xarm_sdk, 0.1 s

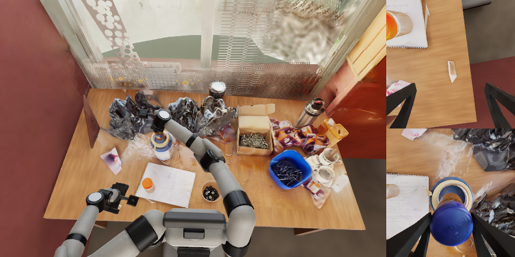R 517 215 317, 6 34 -94, 99 -17 0, 51. L 142 363 236, 0 0 -100, -98 21 0, 88. Camera -97 -5 1335, 51 2 -86, 3 -100 -1
right.set_servo_cartesian([516.7, 215.4, 317.2, 179.8, -20.1, 80.3])
right.set_gripper_position(478)
left.set_servo_cartesian([141.6, 363.2, 235.8, 179.9, -0.1, -102.2])
left.set_gripper_position(833)

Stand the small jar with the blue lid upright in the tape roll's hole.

right.set_servo_cartesian([516.5, 215.9, 314.7, 179.8, -20.0, 80.4])
right.set_gripper_position(352)
left.set_servo_cartesian([141.4, 363.0, 235.5, 179.9, -0.2, -102.2])
left.set_gripper_position(850)
